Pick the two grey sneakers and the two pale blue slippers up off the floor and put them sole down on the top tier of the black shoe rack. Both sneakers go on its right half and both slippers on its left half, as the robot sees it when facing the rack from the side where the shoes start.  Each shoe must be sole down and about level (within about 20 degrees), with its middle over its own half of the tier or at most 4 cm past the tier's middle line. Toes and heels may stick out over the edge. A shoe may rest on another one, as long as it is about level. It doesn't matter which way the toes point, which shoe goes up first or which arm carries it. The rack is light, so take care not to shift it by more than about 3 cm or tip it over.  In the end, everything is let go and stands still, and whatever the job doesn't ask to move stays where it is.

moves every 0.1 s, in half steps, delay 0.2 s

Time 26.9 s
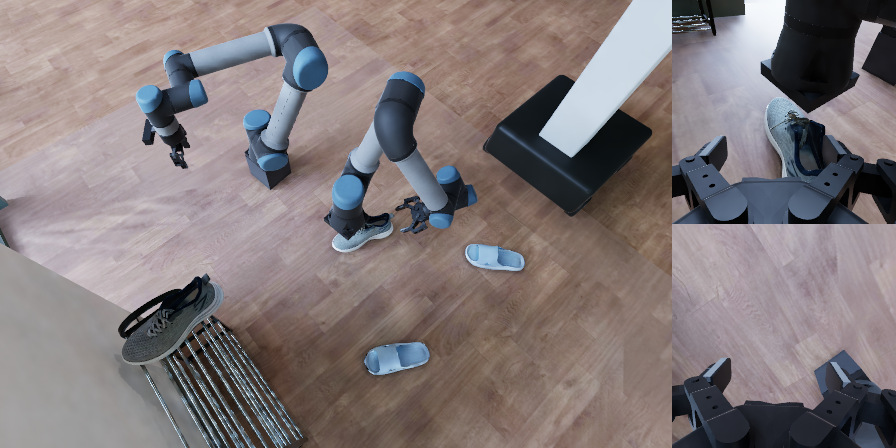C563 R364786462504600500492500600085 L562847429415551490484493598085

L552610624486460508500
L523604597489466505500
L500582561491476503500
L484562532494484503500
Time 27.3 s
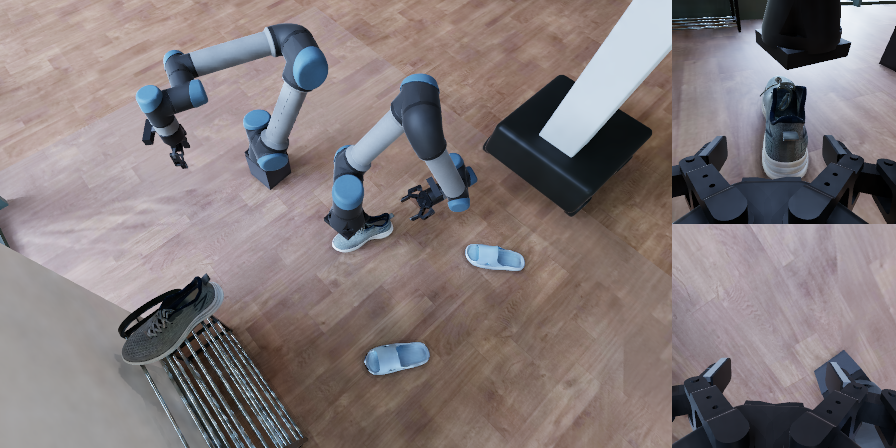C563 R364786462504600500492500600085 L572861447416546470466498594085

L484540515497490500500
L489524505
L494512503
L497506503
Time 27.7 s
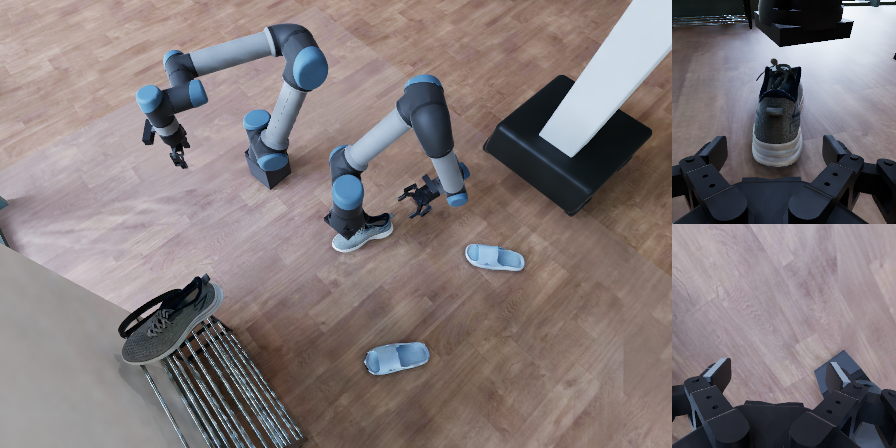C563 R364786462504600500492500600085 L571869452418544463458500591085

hold
hold
hold
hold
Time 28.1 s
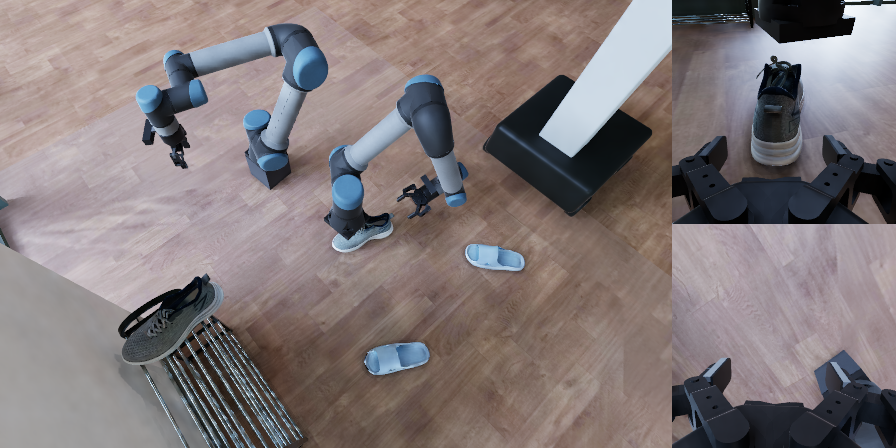C563 R364786462504600500492500600085 L571870453419544462458500591085

L490504495
L483508491499502501500
L462518481
L444528470
L429536463
L419542458
L416544458
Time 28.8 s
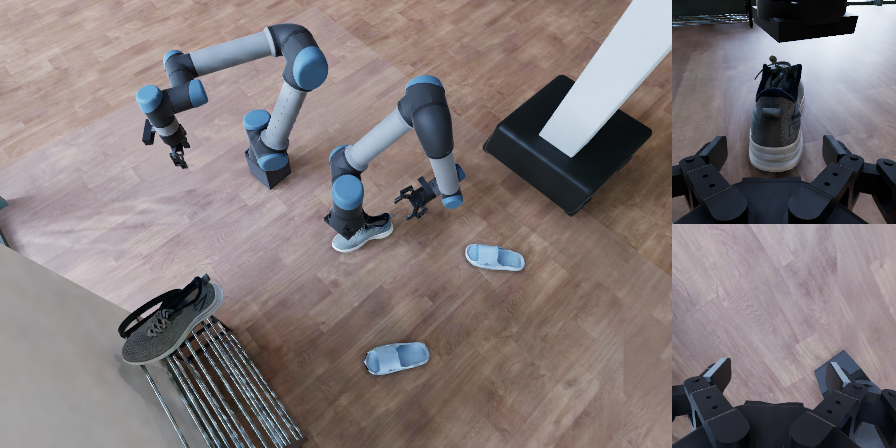C563 R364786462504600500492500600085 L567872451418544462458500591085

L415544459
L425540464
L434534468
L448526475
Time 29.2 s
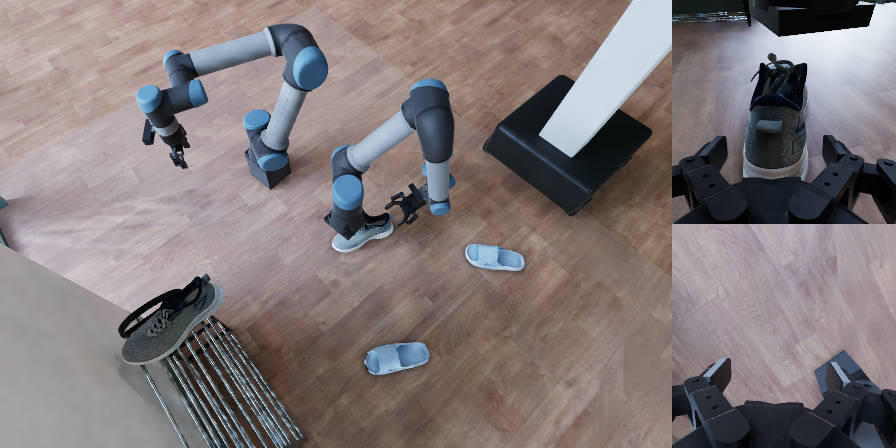C563 R364786462504600500492500600085 L557877446418543462458500591085

L458522479
L472514485
L482508490
L492504494
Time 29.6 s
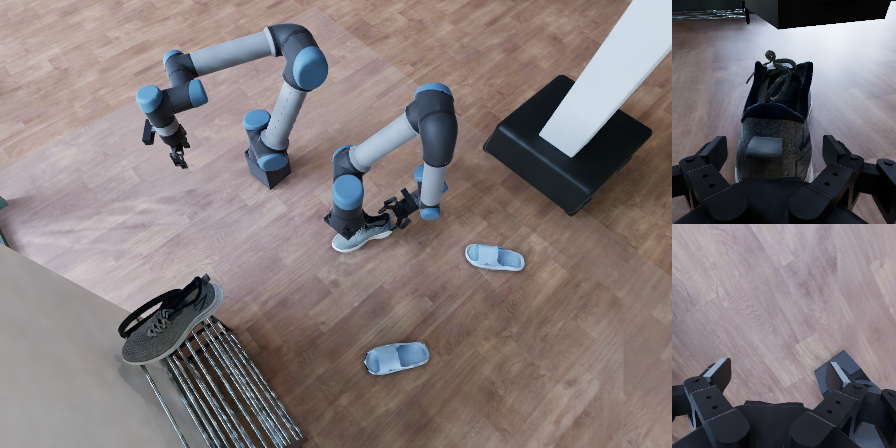C563 R364786462504600500492500600085 L550881443418543462458500591085

L496502496
hold
hold
hold
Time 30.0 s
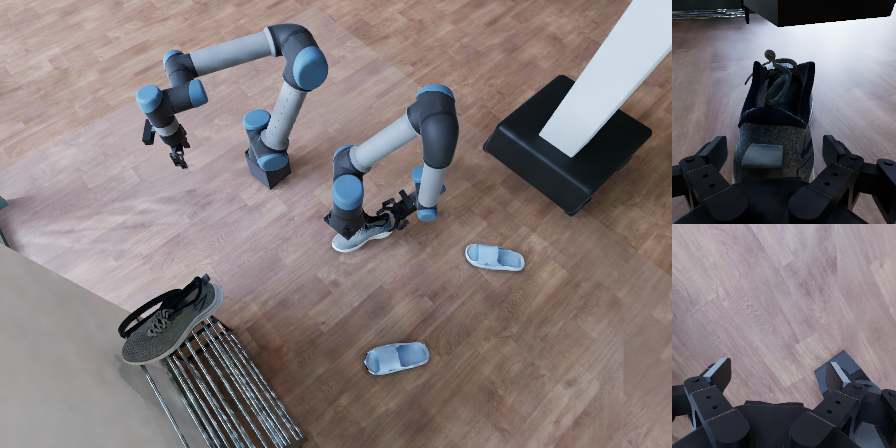C563 R364786462504600500492500600085 L548881442418543462458500591085

L501500499500502500460
L501500499500502500460
L500500500500502500460
hold
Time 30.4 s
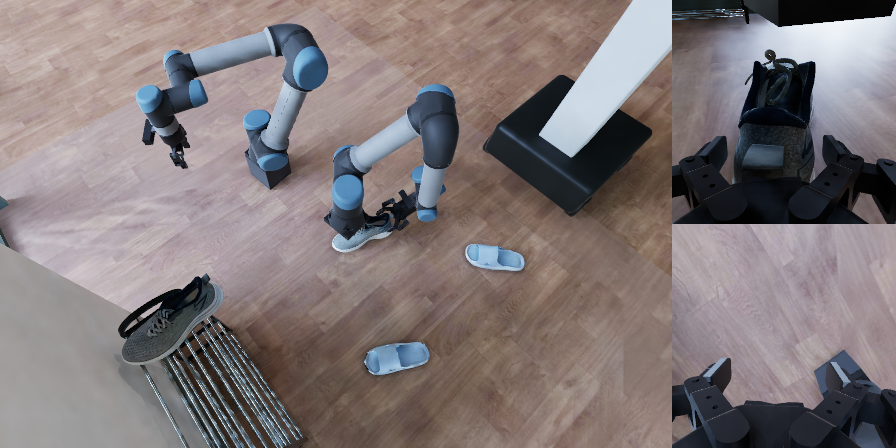C563 R364786462504600500492500600085 L548882442418543462458500591085

L500500500500502500460
L500500500500502500460
L500500500500502500460
L500500500500500500460
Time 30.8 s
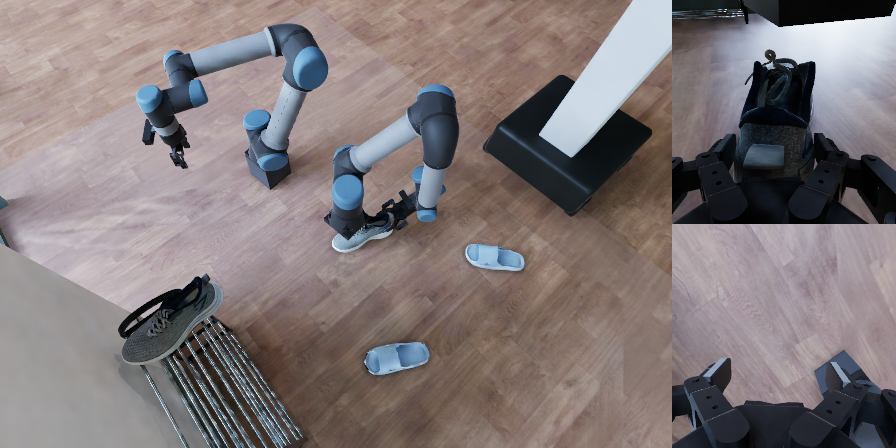C563 R364786462504600500492500600085 L548882442418543463459500591068

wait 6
L509498495
L517496486
L539490469
L559486452
L565484447
L567484445
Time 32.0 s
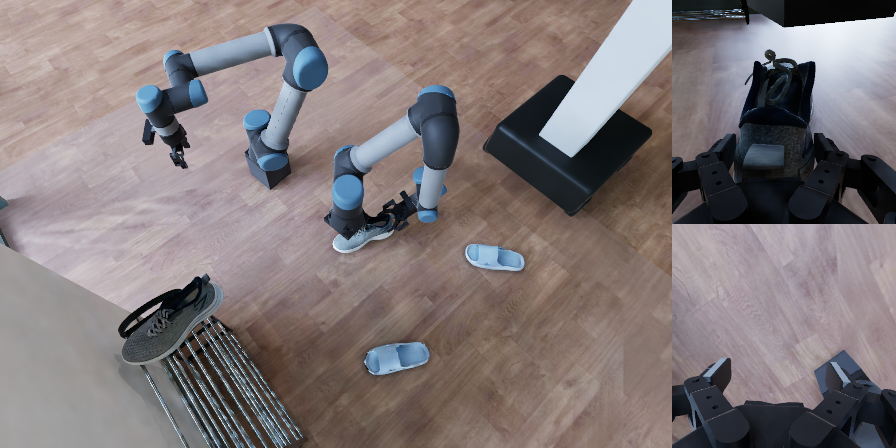C563 R364786462504600500492500600085 L550881441418543463459500591068

L548476455503500494490
L531468463504500493490
L518448450510496485490
L513428435516494476490
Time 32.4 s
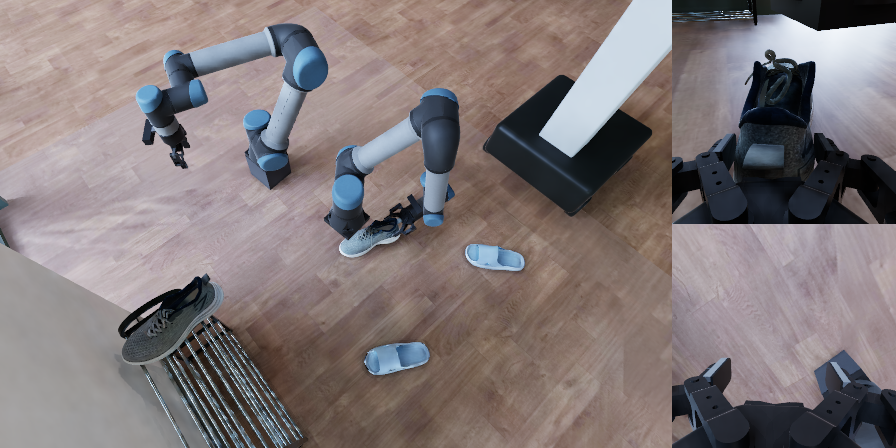C563 R364786462504600500492500600085 L557879435418543463458500591068

L512420423519492474490
L512418414521490472490
L512430425516492476490
L509444437513492482490
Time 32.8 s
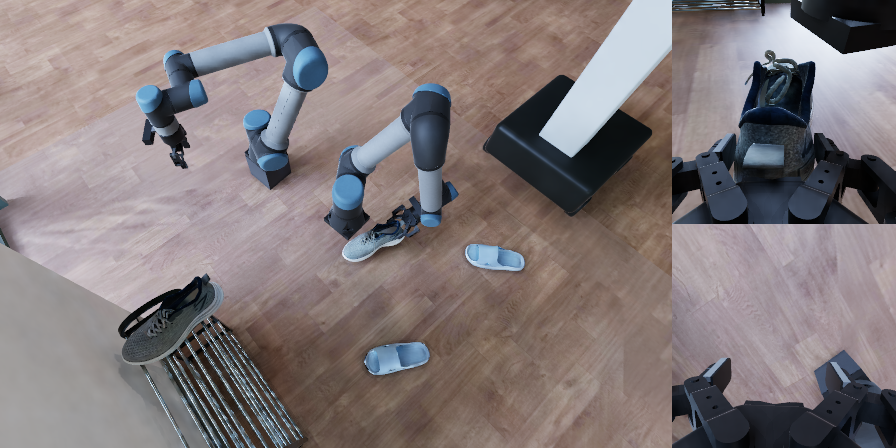C563 R364786462504600500492500600085 L559872428422552464456498590068

L507462458507496487490
L505476473504498493490
L502486484
L503492492
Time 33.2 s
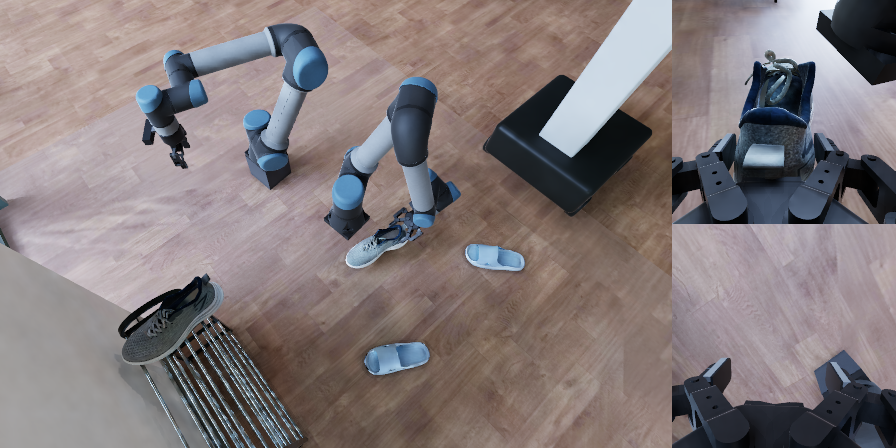C563 R364786462504600500492500600085 L560865420428560465453496588068

L502494496
L502496496
L500496497
L500496497
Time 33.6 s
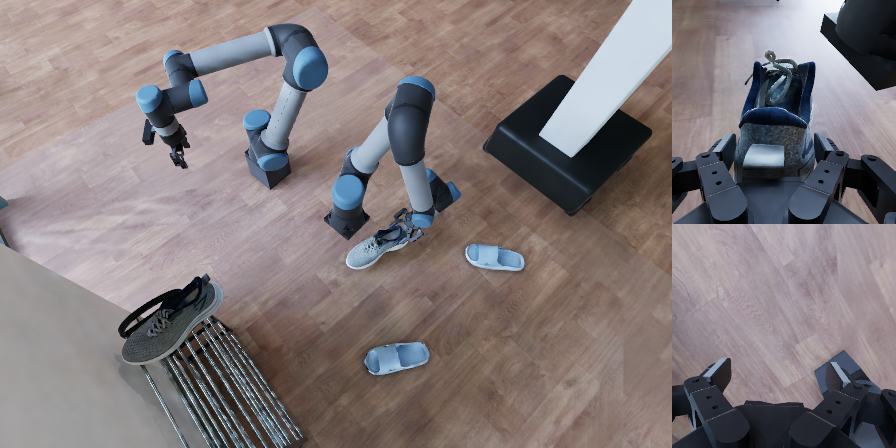C563 R364786462504600500492500600085 L560864419429561465453495588068

L501498499
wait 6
L497490489502502496490
L493484481503504494490
L480466456507506490490
L466448433512510486490
L448426401515510483490
L431408378516510482490
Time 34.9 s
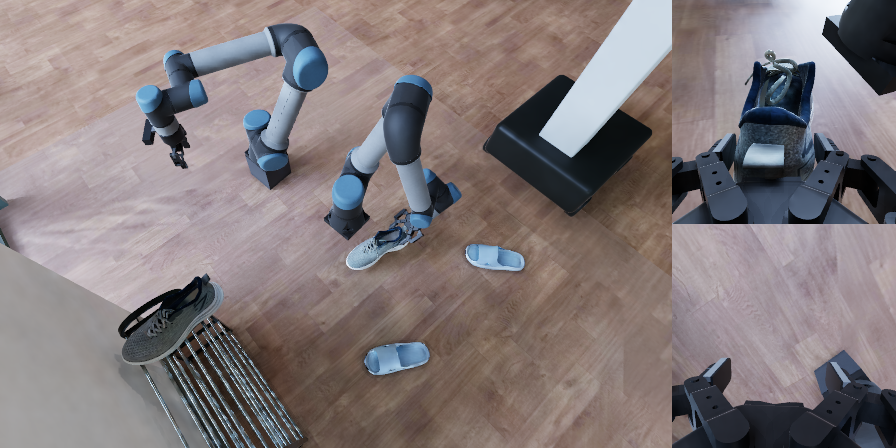C563 R364786462504600500492500600085 L559862417430563467454495589068

L419394362512508486490
L409386352509504489490
L401380349503502494490
L397376347
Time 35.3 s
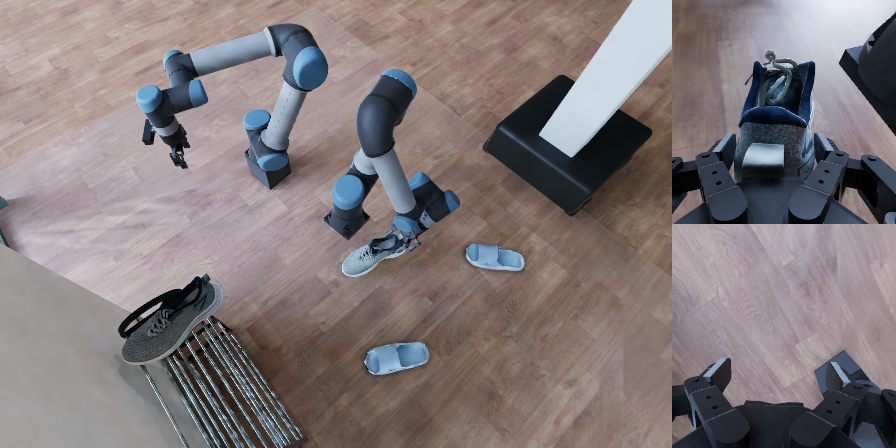C563 R364786462504600500492500600085 L553852403433570474458493590068

L392374349496498504490
L389370351493498507490
L388368355491498511490
L386364360490498512490
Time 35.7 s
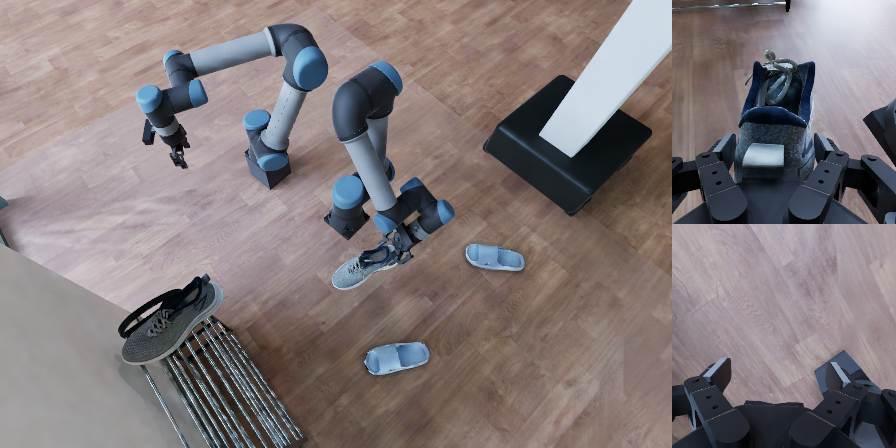C563 R364786462504600500492500600085 L541837384435571475458493590068

L388358364488498517490
L388354367487498518490
L387346372485498519490
L387342378485498519490
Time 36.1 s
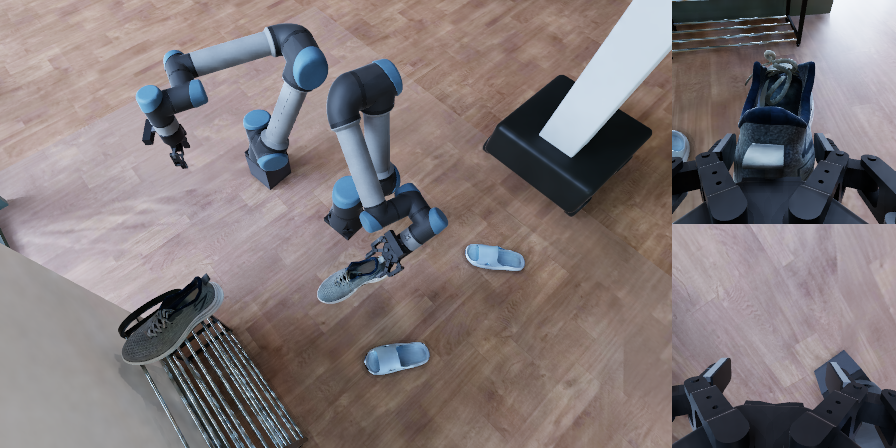C563 R364786462504600500492500600085 L528822367432567471457495590068

L388334388485496519490
L390326395487494521490
L391320408487494521490
L392314418487492521490
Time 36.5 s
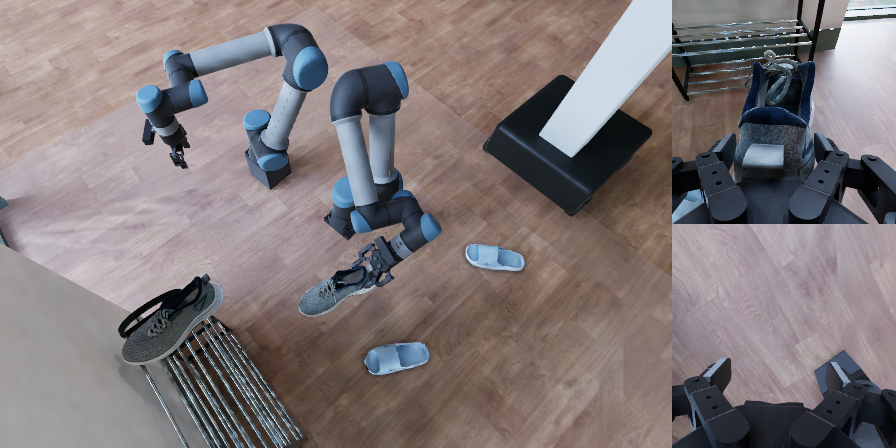C563 R364786462504600500492500600085 L515803352427560467456497590068

L392310426488490519490
L390308433488488517490
L387310436490486515490
L381312436490484515490
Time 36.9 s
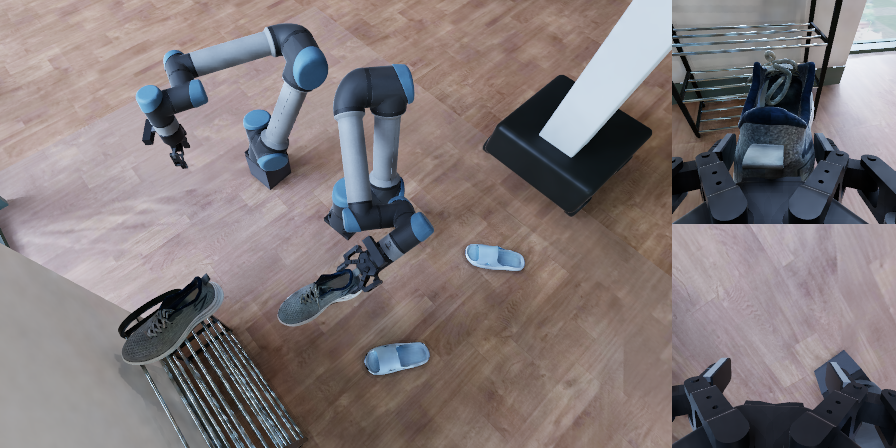C563 R364786462504600500492500600085 L502782342424552461453498588068

L372324429490484512490
L363334423491484511490
L351356410494484508490
L344374400494484506490
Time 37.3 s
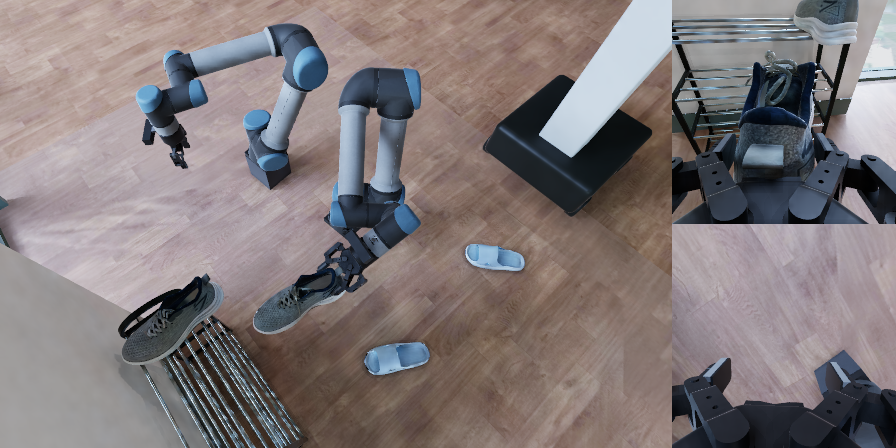C563 R364786462504600500492500600085 L488760333424546455448499586068

L333400388496484504490
L328420379496484501490
L324440375497486500490
L320456371499486499490
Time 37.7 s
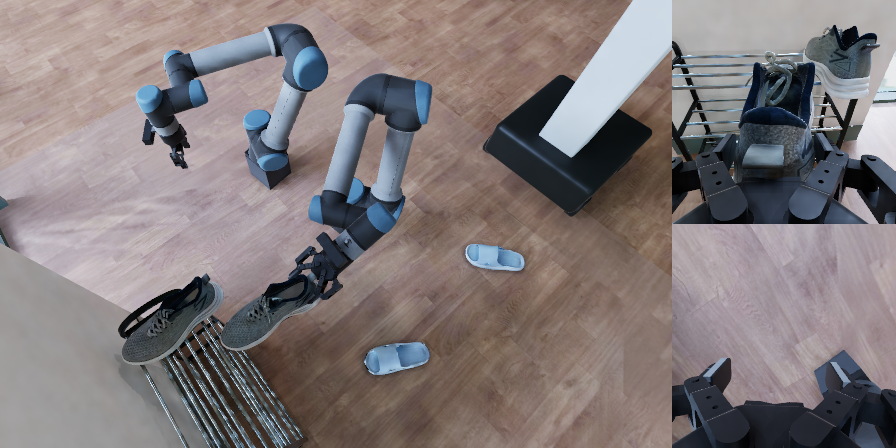C563 R364786462504600500492500600085 L470745322426544449443500582068

L319476376499490499490
L319494382500492500490
L339520402
L358542423
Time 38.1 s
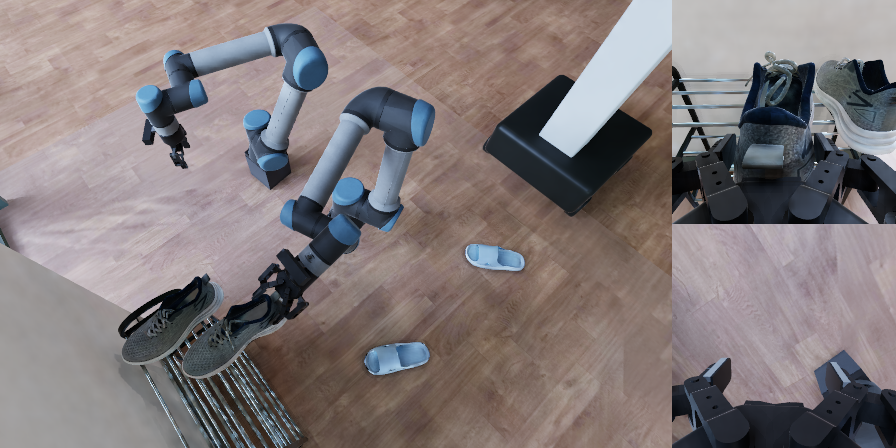C563 R364786462504600500492500600085 L449739307429543444438500579068

L394554446
L423560465
L450554479
L469548488
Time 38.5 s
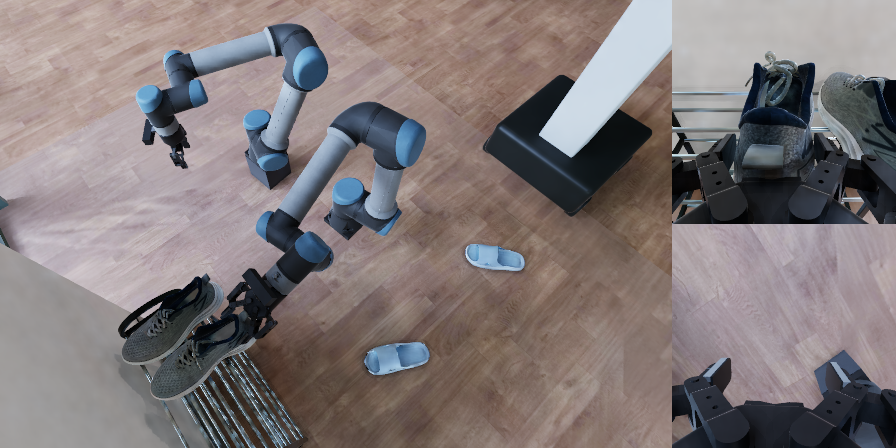C563 R364786462504600500492500600085 L432743297430543443437500578068

L483538491
L492526494
L496518496
L497512497
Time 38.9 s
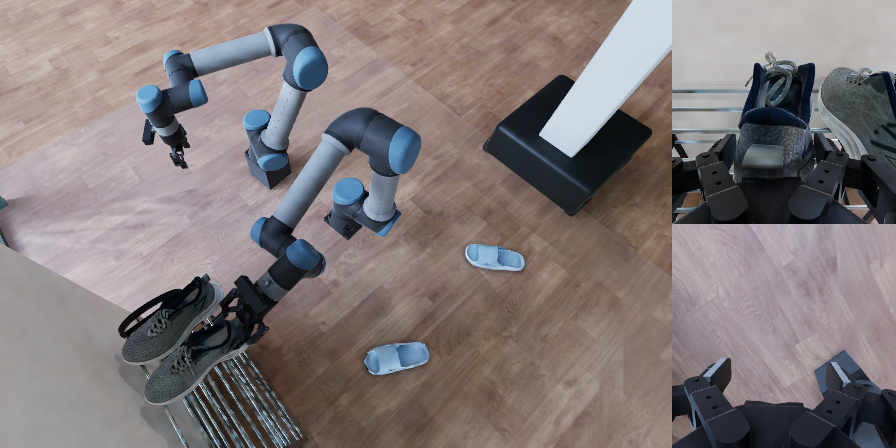C563 R364786462504600500492500600085 L428748295430543443437500578068

L497510497
L497508497
L499508499
L499506499
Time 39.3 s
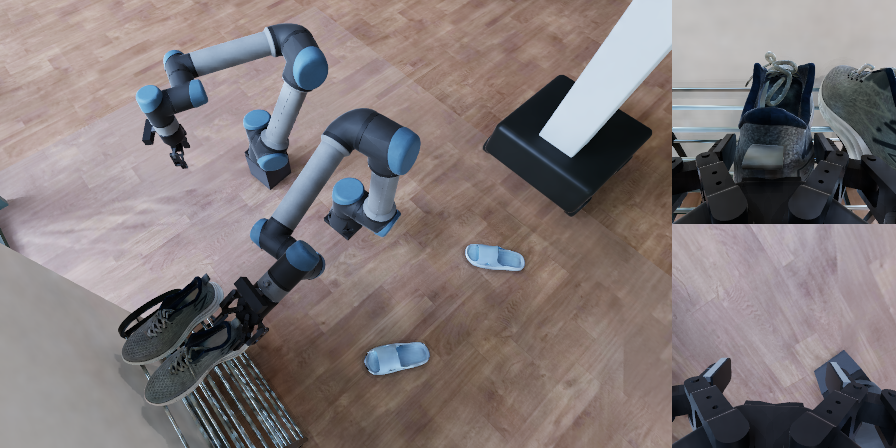C563 R364786462504600500492500600085 L427749295430543443437500578068

L499504499
L499504499
L499504499
L499504499
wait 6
L503500500501500499517
L503500500501500499517
